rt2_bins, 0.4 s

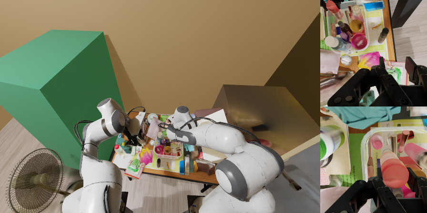R 424 -120 168, -1 1 -100, -100 9 1, 42. L 286 118 352, -9 -43 -90, -98 20 0, 39. Camera -102 -3 1123, 66 2 -75, 5 -100 2

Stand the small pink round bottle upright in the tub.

0 133 129 102 128 128 128 250 128 128 128 128 128 128 140
